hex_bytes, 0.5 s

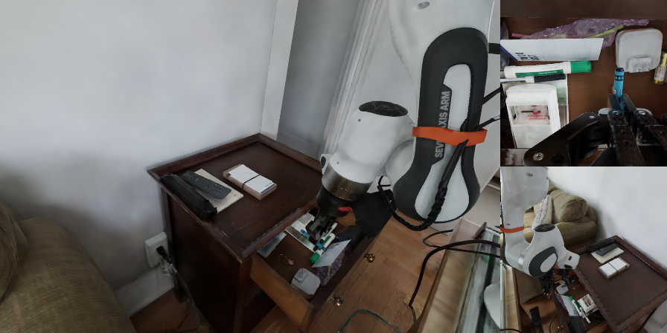R 200 445 413, -8 99 7, -71 0 -70, 7. Camera 450, 5 52 85, 100 -9 0

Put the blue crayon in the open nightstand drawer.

7DE8029B9800800800FFF
